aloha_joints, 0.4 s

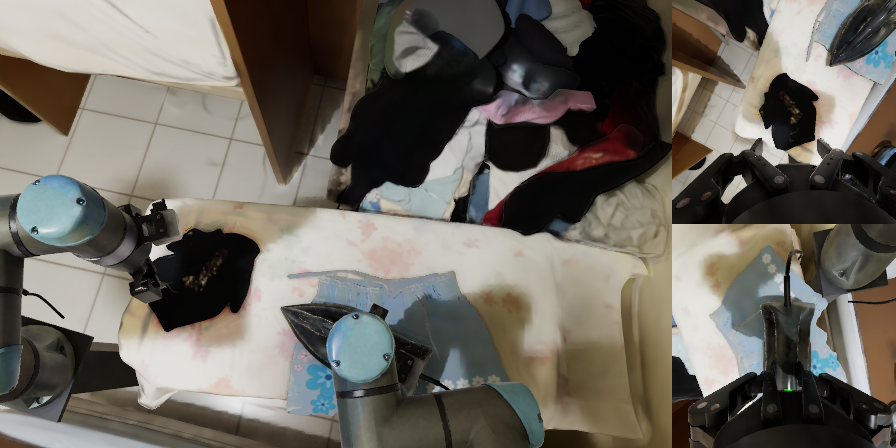R joints 113 -116 144 -119 -94 -56, 197 -184 114, 4 -5 -100, -98 18 -5, 34. L joints 23 -116 135 -109 -90 -190, 235 190 164, 0 1 -100, -83 -56 -1, 88. Camera 161 -147 984, 26 7 -96, 27 -96 0
[0.409, -2.030, 2.354, -1.895, -1.566, -3.316, 1.00, 1.977, -2.028, 2.505, -2.079, -1.636, -0.970, 0.39]

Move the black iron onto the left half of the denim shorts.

[0.409, -2.030, 2.354, -1.895, -1.566, -3.316, 1.00, 1.986, -2.024, 2.504, -2.082, -1.636, -0.968, 0.00]
